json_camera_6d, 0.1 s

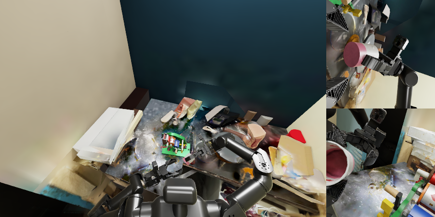R 182 395 987, -86 50 9, 29 34 90, 61. L 120 423 966, 91 -29 31, 41 39 -83, 83. Camera 1192, 0 -70 -71
{"right": {"position": [0.182, 0.395, 0.987], "rotation": [-0.414, -0.798, 0.437, 0.286, 0.342, 0.895], "gripper": 0.061}, "left": {"position": [0.120, 0.423, 0.966], "rotation": [-0.126, -0.874, -0.468, 0.405, 0.386, -0.829], "gripper": 0.083}}

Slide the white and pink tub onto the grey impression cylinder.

{"right": {"position": [0.182, 0.395, 0.987], "rotation": [-0.414, -0.798, 0.438, 0.287, 0.342, 0.895], "gripper": 0.020}, "left": {"position": [0.126, 0.423, 0.968], "rotation": [-0.124, -0.874, -0.469, 0.407, 0.387, -0.828], "gripper": 0.083}}
